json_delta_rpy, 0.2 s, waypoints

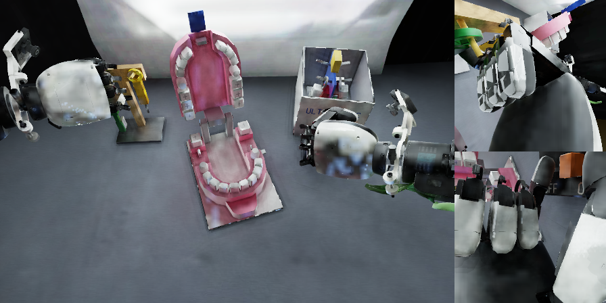R 519 -150 52, 49 -10 -86, -20 -98 -1, 33, tips 38 101 70, 40 44 76, 25 72 4, 39 72 -9, 54 69 -26. L 588 288 120, 41 -7 -91, 9 -99 12, 21, tips 32 -92 68, 31 -47 68, 17 -69 6, 32 -69 -7, 46 -70 -20. Camera 180 42 485, 59 3 -81, -1 -100 -5

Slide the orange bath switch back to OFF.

{"right": {"position": {"x": 2.0, "y": 0.0, "z": -5.2}, "rotation": {"roll": -0.1, "pitch": 0.0, "yaw": 0.1}, "grip": 0.00, "thumb": {"thumb_x": 0.3, "thumb_y": -10.6, "thumb_z": -2.5}, "index": {"index_x": -0.1, "index_y": 10.2, "index_z": -3.7}}, "left": {"position": {"x": 0.0, "y": -0.1, "z": -0.2}, "grip": 0.26, "thumb": {"thumb_x": 0.0, "thumb_y": 0.1, "thumb_z": 0.0}, "index": {"index_x": -0.1, "index_y": -0.8, "index_z": -0.4}}}
